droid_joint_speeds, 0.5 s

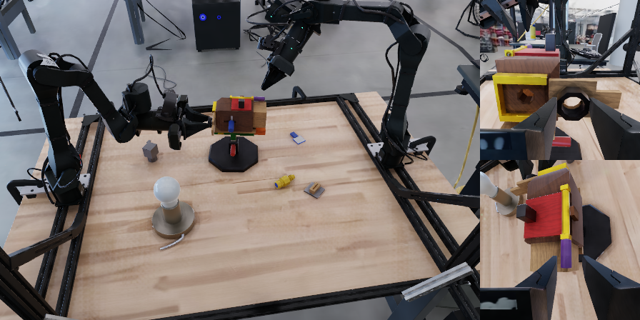R joints -36 97 90 -60 -34 -13, 154 -101 227, -24 60 -77, 91 -15 -40, 22. L joints 30 98 24 73 40 0, 95 76 164, -17 -98 -2, -98 17 2, 27. Camera -659 95 726, 72 -11 -69, -15 -99 0

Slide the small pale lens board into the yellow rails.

[0.00, 0.00, 0.00, 0.00, 0.00, 0.00, 0.72, 0.05, 0.03, 0.04, -0.01, 0.05, 0.00, 1.00]
